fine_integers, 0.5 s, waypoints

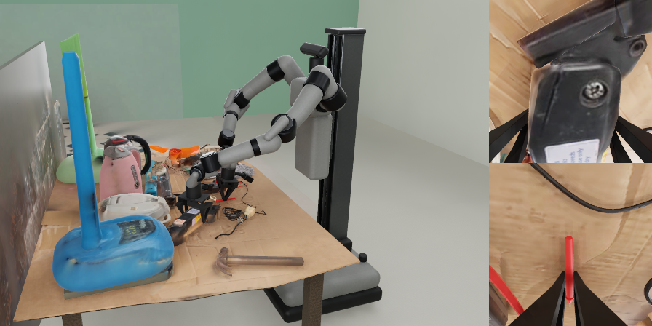R 387 14 16, 14 -1 -99, -1 100 -1, 8. L 558 190 36, 0 0 -100, -71 70 0, 74. Camera 914 1700 813, -32 -88 -34, -94 34 0
38696,1432,1634,-159,30007,-111,805,55777,18976,3557,12159,-28952,31,7439

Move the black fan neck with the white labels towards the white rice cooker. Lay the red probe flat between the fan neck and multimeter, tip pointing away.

38765,1415,1551,-115,29883,-41,3550,55741,19000,3534,12141,-28931,-6,8710
